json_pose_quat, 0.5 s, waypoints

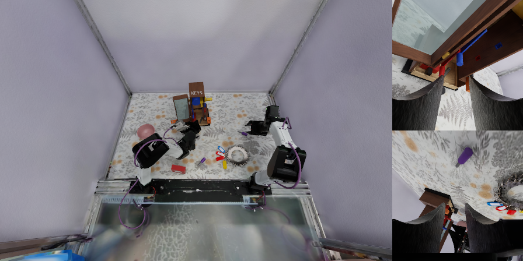R 333 -301 123, 41 17 -90, -91 6 -40, 37. L 379 36 129, 100 5 -2, 5 -72 69, 44. Camera -173 -1 957, 51 2 -86, 1 -100 -2
{"right": {"position": [0.333, -0.301, 0.123], "rotation": [0.210, -0.682, 0.695, -0.083], "gripper": 0.037}, "left": {"position": [0.379, 0.036, 0.129], "rotation": [0.243, 0.657, 0.280, 0.657], "gripper": 0.044}}

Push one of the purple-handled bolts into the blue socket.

{"right": {"position": [0.345, -0.326, 0.089], "rotation": [0.164, -0.540, 0.825, 0.028]}, "left": {"position": [0.384, 0.036, 0.142], "rotation": [0.253, 0.641, 0.294, 0.662]}}
